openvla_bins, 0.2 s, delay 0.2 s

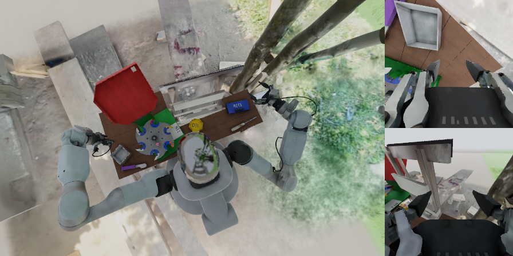R 347 -234 959, -69 -64 35, 71 -69 13, 92. L -531 73 1092, 12 8 99, -84 -53 14, 61. Camera 1626, 0 -18 -98

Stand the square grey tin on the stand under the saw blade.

128 128 128 128 128 128 255 132 137 127 125 122 135 168
